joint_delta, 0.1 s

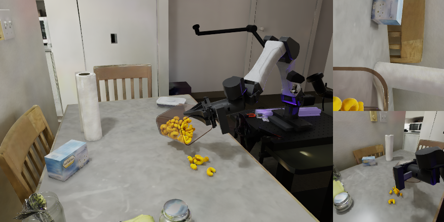R joints 26 123 79 23 38 -76, 551 115 163, 93 -23 -29, 28 -8 96, 2. Camera 823 933 519, -22 -90 -37, -97 24 -1

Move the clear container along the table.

R449438526371403648498
